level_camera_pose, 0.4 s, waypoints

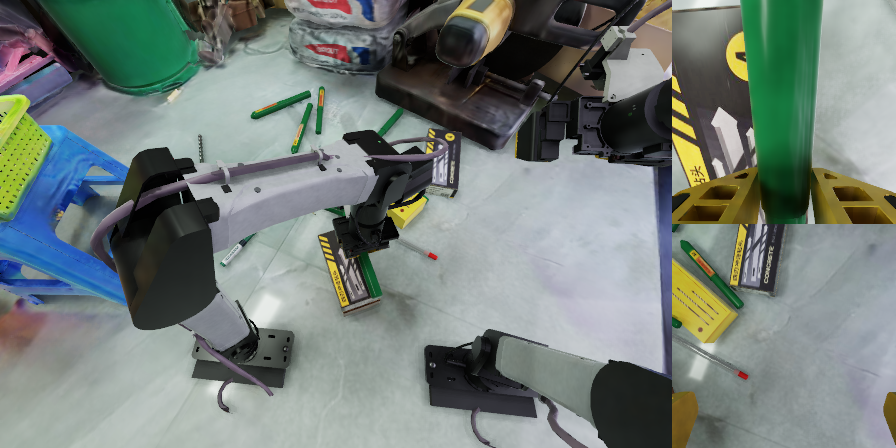R 304 299 273, 2 88 47, 100 1 -8, 94. L 26 506 217, -5 100 -4, 96 6 27, 24. Camera 618, -4 88 48, 100 5 0
R576575318502588547600501492094 L507627304495600496596506527024

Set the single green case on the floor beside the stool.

L497619311499600499598501519017
